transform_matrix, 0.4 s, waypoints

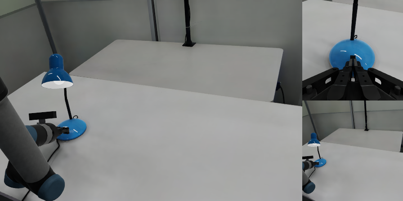R 499 220 70, 71 42 -57, 51 -86 0, 1. Camera 18 -619 727, 67 50 -55, 52 -84 -13
matrix: 0.496 0.506 0.705 0.499 0.288 -0.862 0.417 0.220 0.819 -0.004 -0.574 0.070; gripper: 0.001

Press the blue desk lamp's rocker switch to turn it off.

matrix: 0.497 0.507 0.704 0.521 0.288 -0.862 0.417 0.234 0.819 -0.005 -0.574 0.060; gripper: 0.000
